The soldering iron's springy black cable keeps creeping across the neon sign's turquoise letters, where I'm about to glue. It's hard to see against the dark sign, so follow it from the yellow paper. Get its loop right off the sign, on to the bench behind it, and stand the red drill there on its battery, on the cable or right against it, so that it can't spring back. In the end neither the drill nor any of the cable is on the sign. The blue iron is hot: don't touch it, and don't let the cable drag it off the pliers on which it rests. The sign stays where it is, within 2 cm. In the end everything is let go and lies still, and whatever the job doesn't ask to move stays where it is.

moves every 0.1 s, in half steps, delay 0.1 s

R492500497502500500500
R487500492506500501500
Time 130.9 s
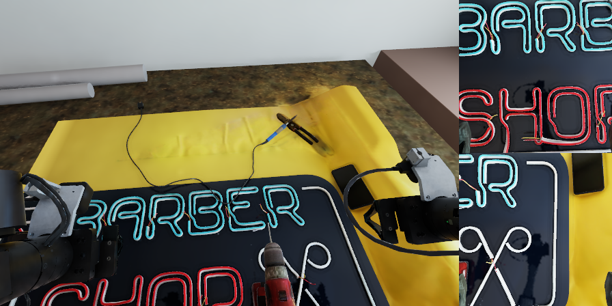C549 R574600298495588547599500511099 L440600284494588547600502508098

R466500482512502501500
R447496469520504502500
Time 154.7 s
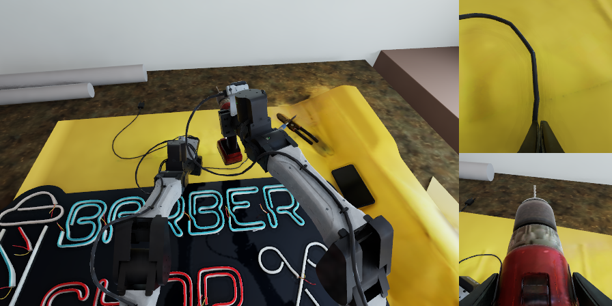C549 R497610385470535589594498533051 L466673393516557581598499481002

R492484513511502507490 L504474519512502500499
R497464508513502508490 L502474514510502499499
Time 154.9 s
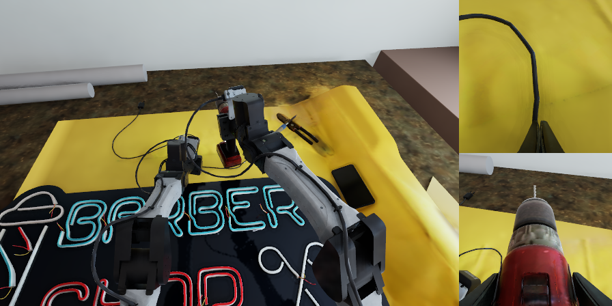C549 R496614386470537588594498533051 L466673394516556581598500481002

R499452506515502508490 L502476512508502499499
R499450506517502508490 L501478508508502499499
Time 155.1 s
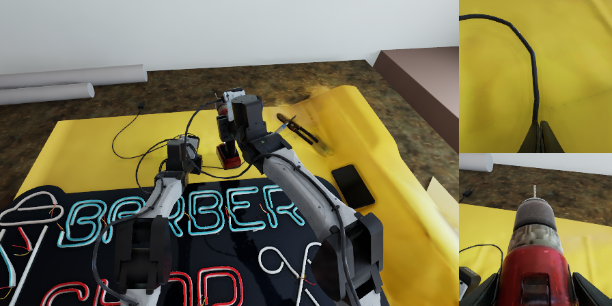C549 R496615386470538588594499533051 L466672395517554582598500480002

R501450506515500508490 L501484506
R499452506515500508490 L500492502
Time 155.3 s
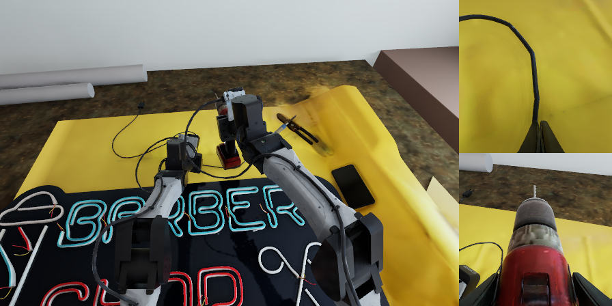C549 R496615386470538588595499532051 L466671395517553583598500480002

R499452506515500508490
R499454506515500508490
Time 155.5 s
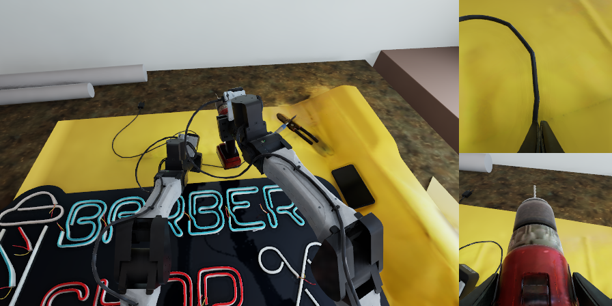C549 R496615386471537588595499532051 L466670396518552584598500480002

R499454506515500508490
R497454506515500508490
R498476518517500508490
R497498528517500508490
R496516534517500508490
R492534535517500508490
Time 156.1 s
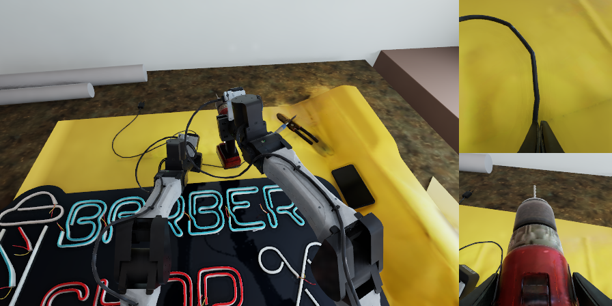C549 R496614386470537588595499532051 L466670396518552584598500479002

R488552533515498508490
R490572529509498505490
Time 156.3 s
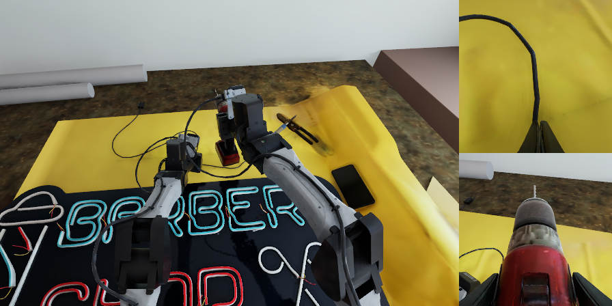C549 R496613387470533589595499532051 L466670396518552584598500479002

R493588523502498500490 L500496500
R494590519 L500494500
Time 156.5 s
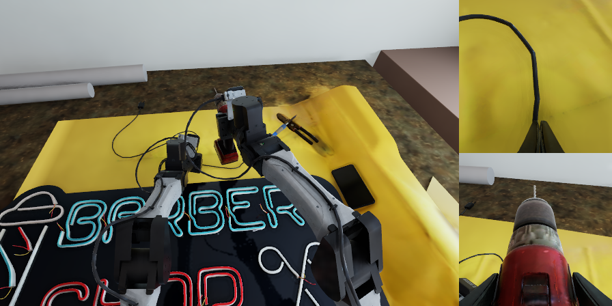C549 R495614388469531590595500532051 L466671395518552584598500479002

R494582519500498500490 L500494500
R494568519 L500494500
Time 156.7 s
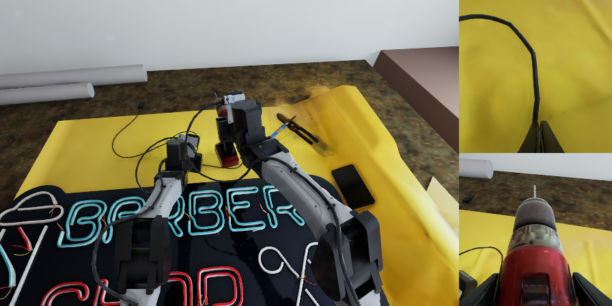C549 R496618388470534589595499532051 L466671395518552583598500479002

R494562519502498500490 L500494500
R494558519 L500492500
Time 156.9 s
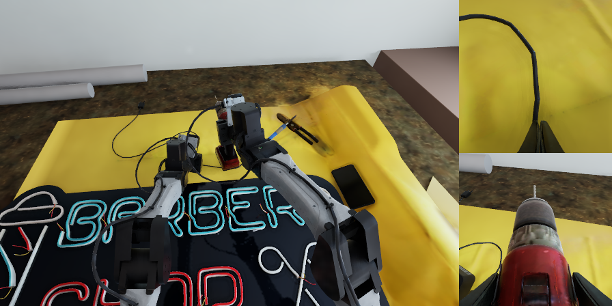C549 R496620387470535589595499532051 L466671395518552583598500479002

R494560517502498500490 L500492500
R494566517 L500490502
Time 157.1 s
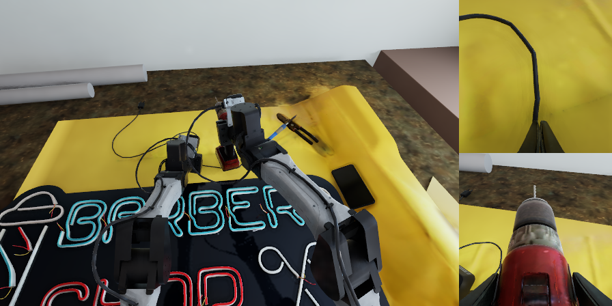C549 R496620387470535589595499532051 L466671395518553583598500479002

R494570517500498500490 L500490502
R494570517 L500490502
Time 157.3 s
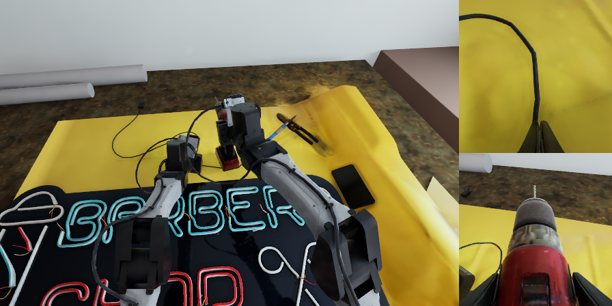C549 R496620387470535589595499532051 L466671395518553583598500479002

R494566517 L500490502
R494564515 L500490502
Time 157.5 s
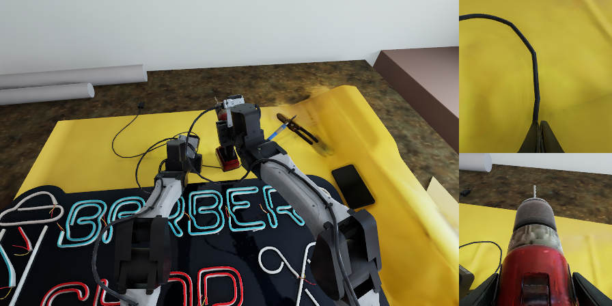C549 R496621388470536589595499532051 L466671395518553583598500479002

R494562515 L500490502
R494562515 L500492502
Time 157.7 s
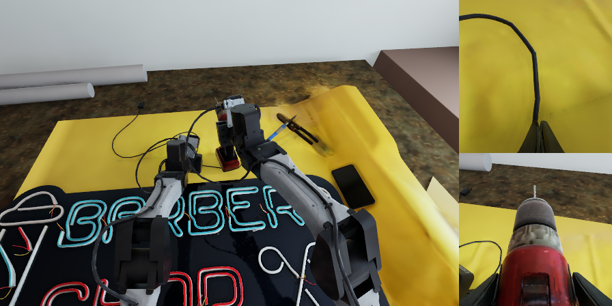C549 R496621388470536589595499532051 L466671395518553583598500479002

R494560515 L500492502
R494554515 L500490502
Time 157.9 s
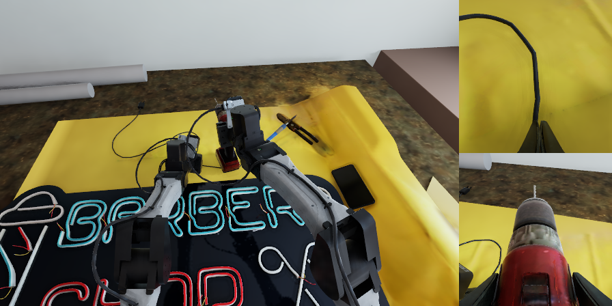C549 R496623388470536588595499532051 L466671395518553583598500479002

R494534515 L500492502
R497530512 L500492502
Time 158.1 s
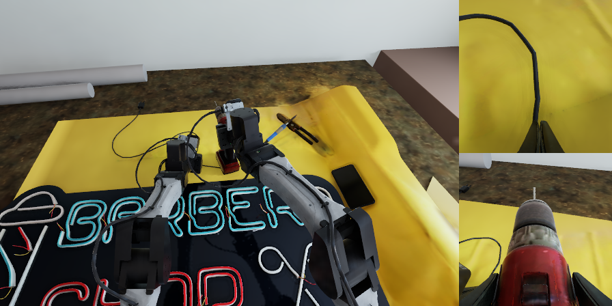C549 R495625388470536588595499533051 L466671395518552583598500479002

R499530510 L500494502
R499528510
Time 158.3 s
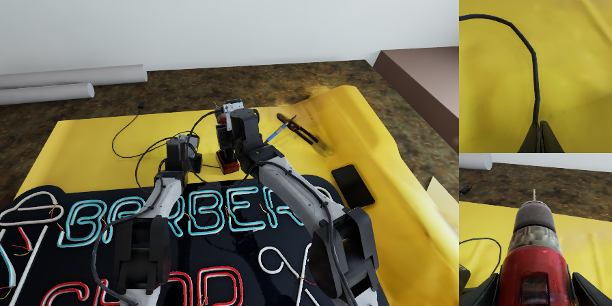C549 R495625388470535589595499533051 L466671395518552583598500479002

R501528508
R501528506
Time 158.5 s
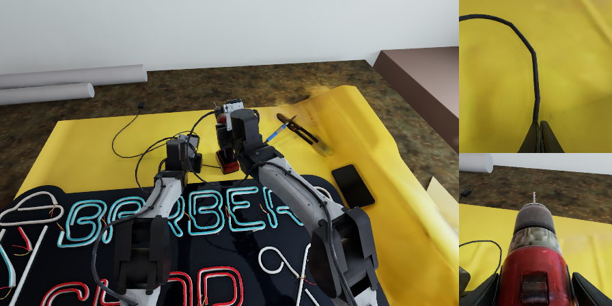C549 R495625389469533589594500533051 L466671395518552583598500479002

R502528502495500495490
R502530500495500495490
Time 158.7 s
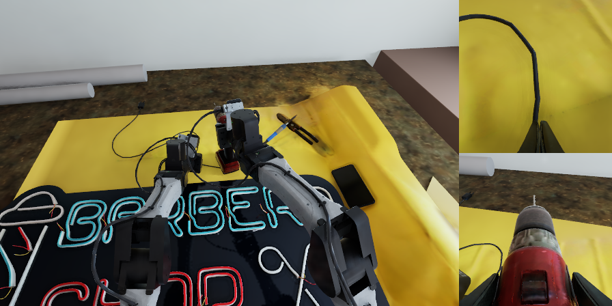C549 R494624390468531589594500533051 L466671395518552583598500479002

R504530499493502495490
R504530499493502495490
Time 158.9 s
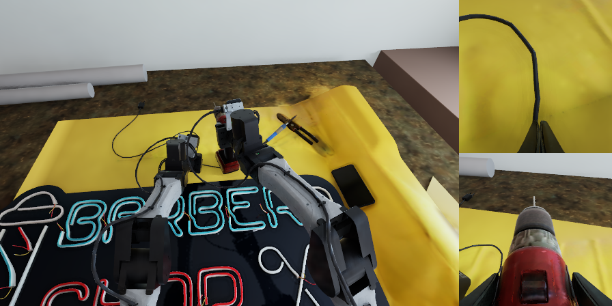C549 R494624390468531590594500533051 L466671395518552583598500479002

R504530499493502495490
R504528499493502495490
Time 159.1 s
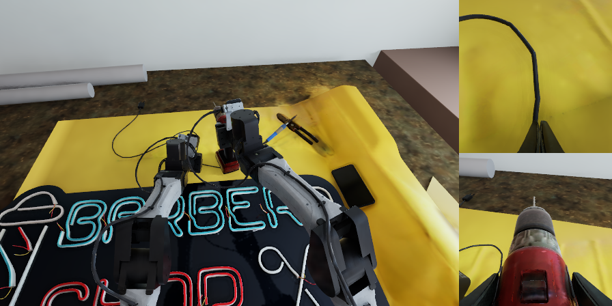C549 R494624390468531590594500533051 L466670395518552584598500479002

R504528497493502495540 L500502500498500500535
R504528497493502495540 L500502498498500500535
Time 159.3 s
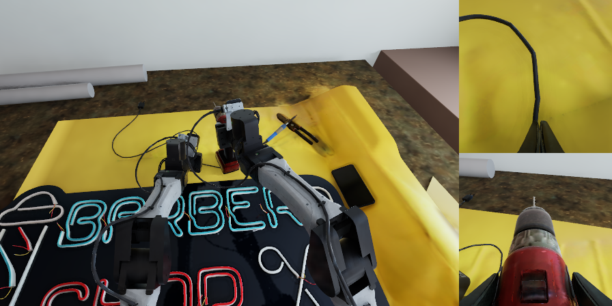C549 R494624390468530590594500533054 L466670396518552584598500479008

R504530497491500495540 L500506498498500500522
R503548490483500492511 L500512496
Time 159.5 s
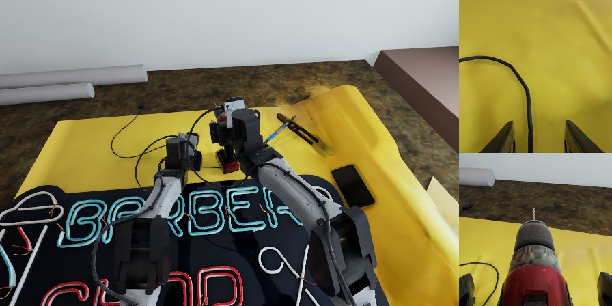C549 R495621391469526591595500532090 L466669396518551584598500479036

R500552488481498492506 L500512496
R498552488481498492500 L500512496
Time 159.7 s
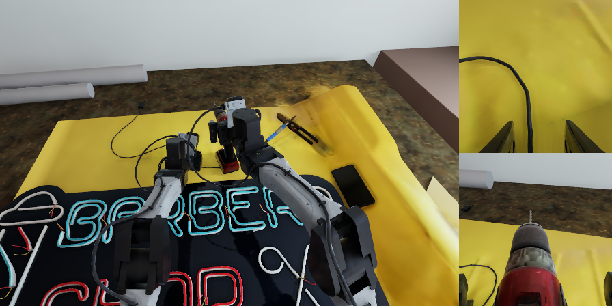C549 R495621391469526592595500532097 L466669396518551584598500479036

R498548488483498492500 L500512496
R497542490485498492500 L500512496
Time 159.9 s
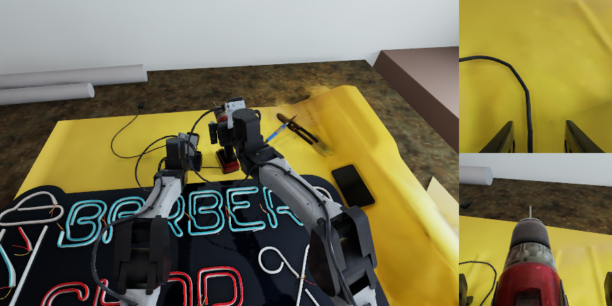C549 R495623391469528591595500532098 L466669396518551584598500479036

R497532492489498495500 L500510496
R497520494492498497500 L500510496
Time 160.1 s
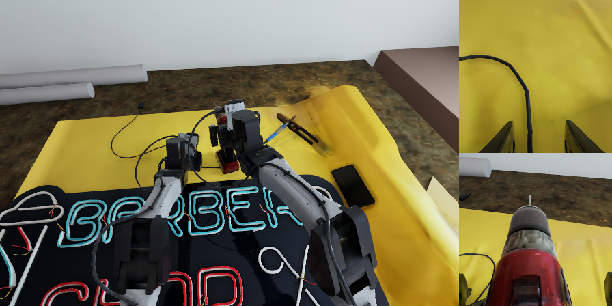C549 R495626390470532590595499532098 L466669396518551584598500479036

R506496470 L499486490
R515476445 L498462484
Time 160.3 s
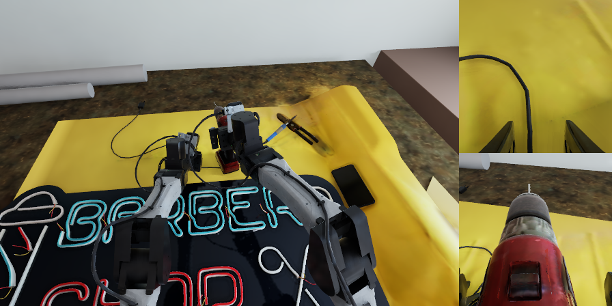C549 R496629390470535589595499532098 L466669396518551584598500479036

R516458452 L498460486
R514388449517500510500 L494432483500500500500
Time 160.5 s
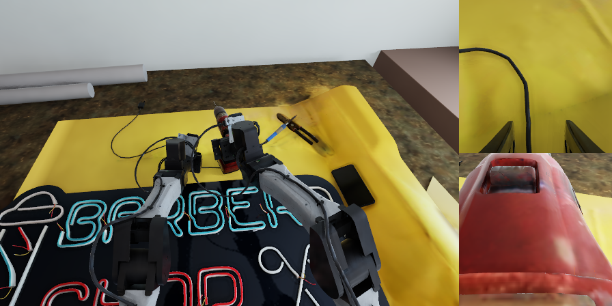C549 R498640385472544585595497532098 L466669394518553583598499479036

R503352472528500516500 L495446489
R508352455527500513500 L495444477
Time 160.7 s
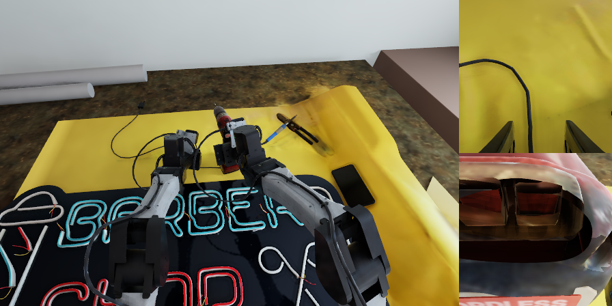C549 R500639381472546585595497532098 L466663394517552583598500480036

R502370466525500513500 L496464481
R509378447519500510500 L491452463490500503500
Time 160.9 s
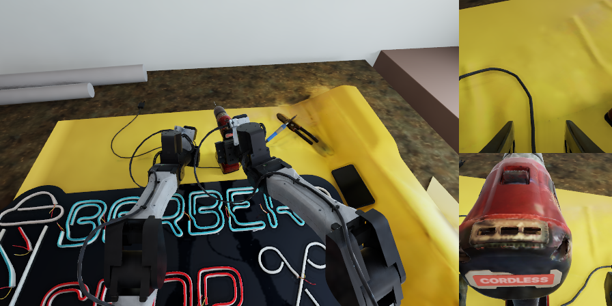C549 R501633379472543586595498532098 L465659393517552584598500480036

R514370433519500510500 L486430450486500502500
R522348418517500510500 L482410433481500504500
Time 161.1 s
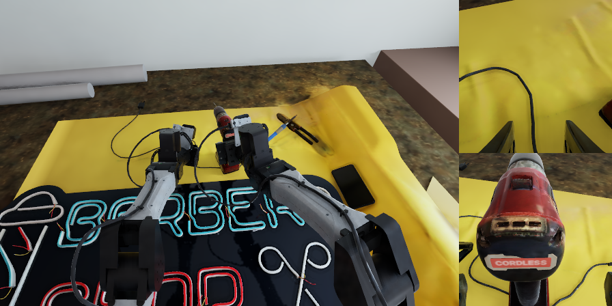C549 R502630375471543586594498533098 L465655390517554582598499480036

R515354441519500510500 L484426450487500504500
R515348441519502510500 L485430446485502504500
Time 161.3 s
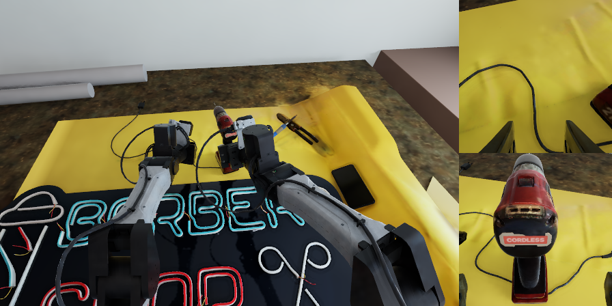C549 R504623369471541586594498533098 L463647386516556581598500481036

R511394459513502508500 L490466452481502504500
R508434469507502505500 L492486455479502503500
